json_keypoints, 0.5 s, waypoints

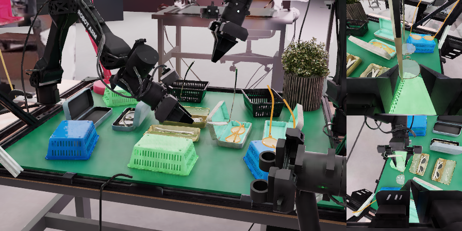R -138 -110 245, -25 34 -91, 93 35 -12, 0. L -213 -57 108, 20 -80 -56, -94 -31 11, 44. Camera -1178 -266 485, 91 23 -35, 25 -97 0
{"right": {"points": [-107.9, -151.1, 353.9, -147.1, -113.7, 246.4, -128.6, -106.6, 244.0]}, "left": {"points": [-237.4, 39.8, 175.1, -243.7, -66.6, 111.2, -183.2, -46.7, 104.2]}}

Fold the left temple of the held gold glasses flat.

{"right": {"points": [-109.9, -141.2, 349.1, -148.3, -111.6, 238.8, -130.0, -103.8, 236.4]}, "left": {"points": [-238.1, 24.6, 185.7, -218.7, -69.4, 113.0, -200.4, -61.7, 110.6]}}
